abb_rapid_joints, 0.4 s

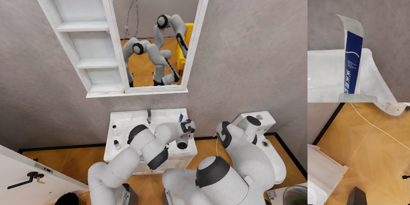R joints -10 -24 -50 -147 -23 129 58, 214 -579 262, 0 0 -100, -82 -57 0, 78. L joints -67 44 16 -101 113 152 -106, 461 -329 94, 83 -25 -50, -26 -96 5, 32. Camera -122 -40 1116, 65 -4 -76, -7 -100 0
T_ROB_R: MoveAbsJ [-9.9,-23.8,-49.8,-147.3,-23.2,129.0,58.2], vmax, fine, tool0;
T_ROB_R: g_MoveTo 78.0;
T_ROB_L: MoveAbsJ [-67.1,43.6,16.1,-100.8,113.3,151.7,-106.0], vmax, fine, tool0;
T_ROB_L: g_MoveTo 31.8;

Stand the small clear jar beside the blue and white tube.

T_ROB_R: g_MoveTo 77.6;
T_ROB_L: MoveAbsJ [-64.6,51.7,14.1,-93.7,122.5,153.2,-114.4], vmax, fine, tool0;
T_ROB_L: g_MoveTo 0.0;
